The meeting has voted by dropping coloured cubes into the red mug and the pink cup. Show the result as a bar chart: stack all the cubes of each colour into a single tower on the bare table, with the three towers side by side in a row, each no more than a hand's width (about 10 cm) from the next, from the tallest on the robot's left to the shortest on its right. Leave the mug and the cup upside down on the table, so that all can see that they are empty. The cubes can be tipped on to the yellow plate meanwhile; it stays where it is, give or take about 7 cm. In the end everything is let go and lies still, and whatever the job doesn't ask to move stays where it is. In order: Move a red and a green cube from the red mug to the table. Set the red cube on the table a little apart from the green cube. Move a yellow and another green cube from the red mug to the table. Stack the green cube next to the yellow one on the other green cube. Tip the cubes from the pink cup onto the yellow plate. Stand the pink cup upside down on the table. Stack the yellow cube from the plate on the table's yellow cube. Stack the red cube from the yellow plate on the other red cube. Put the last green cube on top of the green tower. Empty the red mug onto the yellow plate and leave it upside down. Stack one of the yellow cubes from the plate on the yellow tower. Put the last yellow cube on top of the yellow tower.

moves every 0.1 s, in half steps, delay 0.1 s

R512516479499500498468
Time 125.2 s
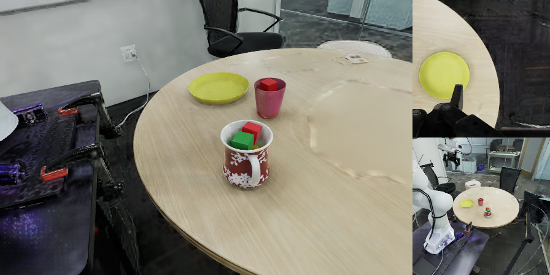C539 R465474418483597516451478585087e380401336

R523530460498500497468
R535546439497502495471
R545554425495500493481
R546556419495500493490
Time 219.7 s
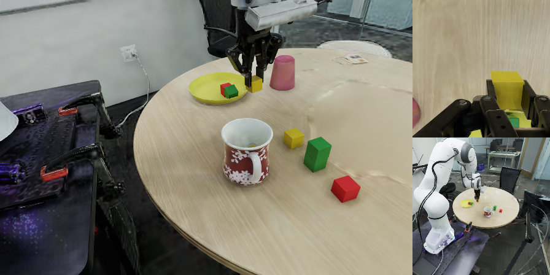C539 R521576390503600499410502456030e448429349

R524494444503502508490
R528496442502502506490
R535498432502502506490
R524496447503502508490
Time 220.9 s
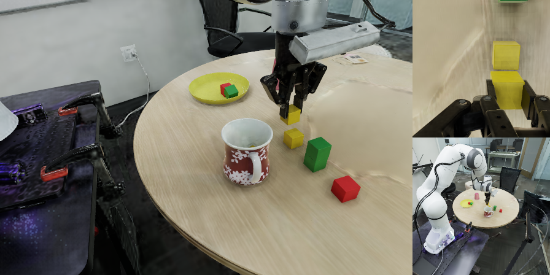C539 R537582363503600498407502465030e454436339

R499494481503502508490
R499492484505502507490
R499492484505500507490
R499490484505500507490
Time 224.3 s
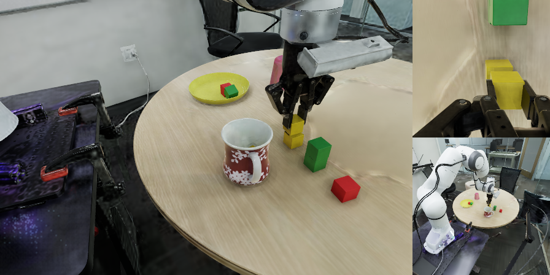C539 R537584357499600500405499468030e455438336

R517516500500500497528
R514514500500500497528
R513512498499500498521
R508508497500498500513
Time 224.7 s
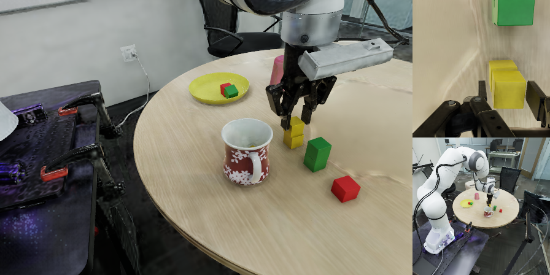C539 R538585358500600500405500468049e456439336

R506504498
hold
hold
R497496500
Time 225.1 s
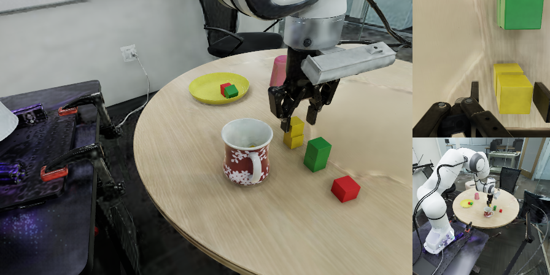C539 R539586358500600501405500468058e457441336

R496496498
R496496498
R496496498
R496496498
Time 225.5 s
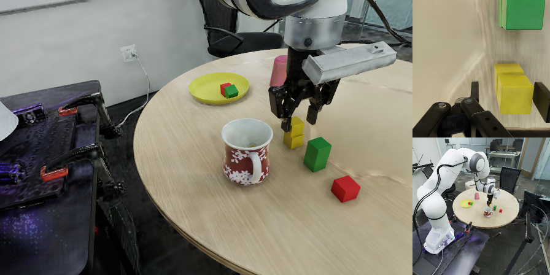C539 R540586358500600501406500467058e456440336

R488480496
R479462498
R478432496
R476406497
R463420521
R449444545500498503500
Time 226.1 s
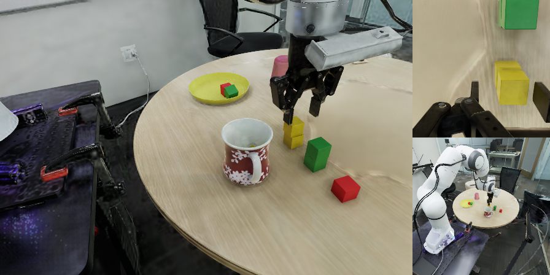C539 R540579357501600500406501466058e454437336

R433476568501500504494
R426496583501500504494
R430502585
R435500585
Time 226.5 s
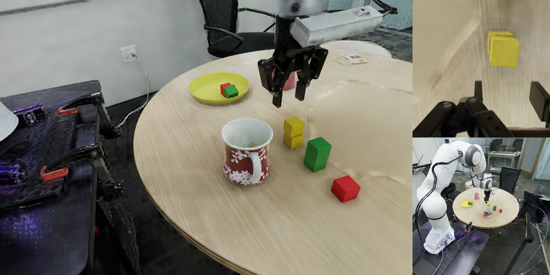C539 R534576367500600500407500463052e451432339

R441498583
R443496579
R444498580
R444498580500504497500
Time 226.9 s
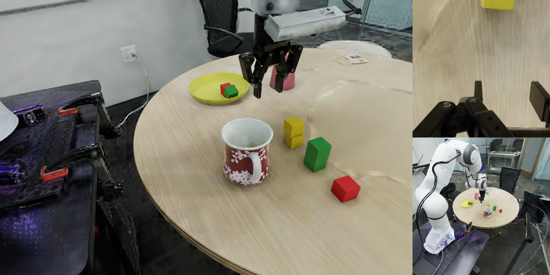C539 R526577380498600500407498463052e449431345

R446500579
R447500578
R447502578499504496500
R449502577
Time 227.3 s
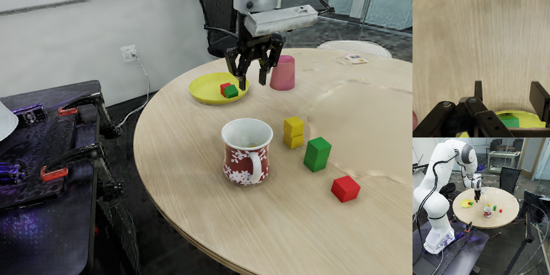C539 R519578393498600500407498462052e448431351

R448506580
R452508578500504497500
R459510570
R469512553
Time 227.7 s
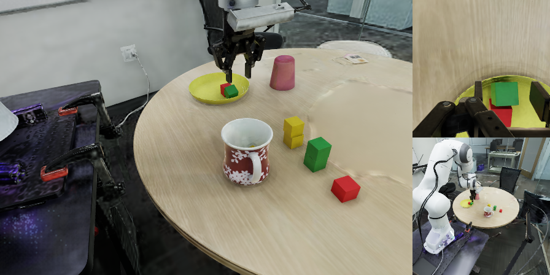C539 R511579405498600500408498461052e447431357

R475516542500504497500
R482520534
R486522529
R491522528501504494500
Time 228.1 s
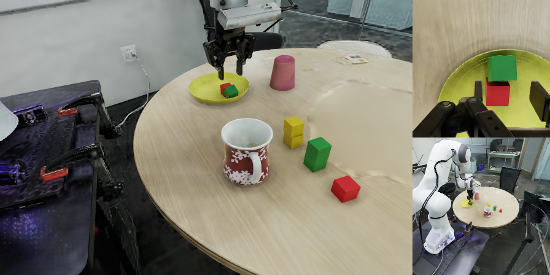C539 R506581413498600499408498461052e446431361

R494520526
R496516522
R498514521
R499514520
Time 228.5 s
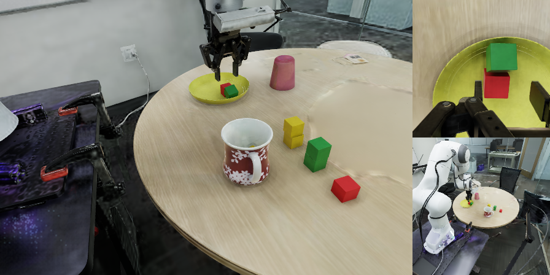C539 R505582416499600499408498460052e446432363

R499514520500504497500
R500514517
R502512513
R504510509
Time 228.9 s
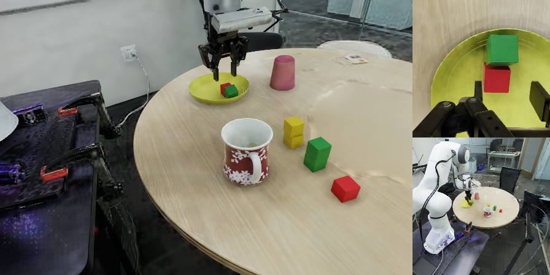C539 R504583417498600499409498460052e446433364

R506508505500504497500
R506506505500504497500
R506506505
R503504505
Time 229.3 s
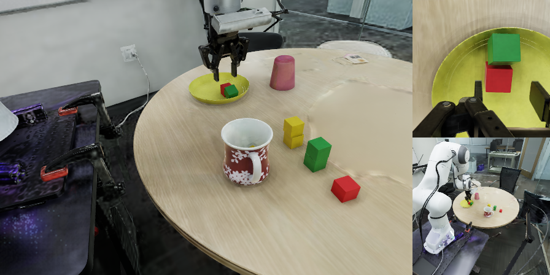C539 R504584418499600499408499460052e447434364

R502502503
R500500500
R500500500
hold
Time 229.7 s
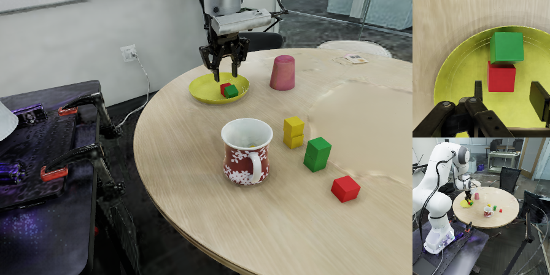C539 R505584418500600500408499461052e447435365

hold
R504512502
R509524503
R511538505
R509550506
R503550505
R500544503
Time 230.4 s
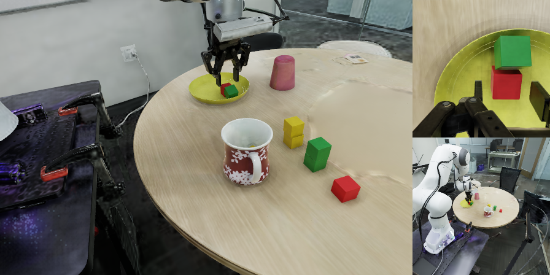C539 R505589418500600499408499461052e449437366

R498528501
R501512502
hold
R504498502
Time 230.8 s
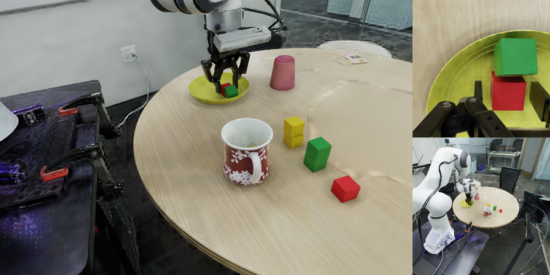C539 R505594419499600500408499461052e451441367

R503498500502500499460
R502498499500500500460
R499498498500500500460
R499498498500500500460
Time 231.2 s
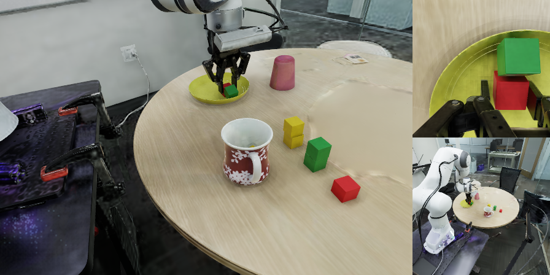C539 R505594419500600500408500461035e451441367

R499498498500500500469
R499498498500500500470
R499498498500500500470
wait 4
R492484503
R489470508
R487444506
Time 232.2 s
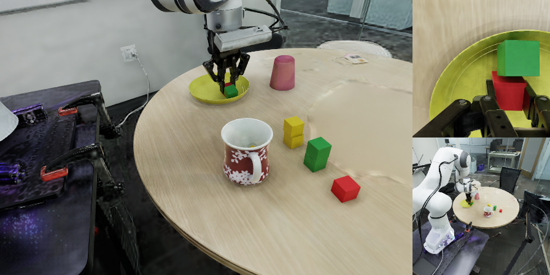C539 R506593419500600500408500461030e450440367

R483420504
R493408476
R499404447
R509424418497504507490
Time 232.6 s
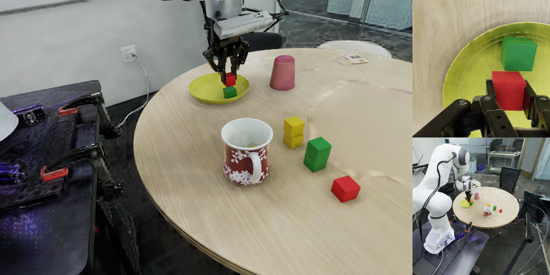C539 R507585420503600501408503461030e448436365

R516444404497502507490
R513464403499500508490
R512476409501500509490
R511478414501498509490
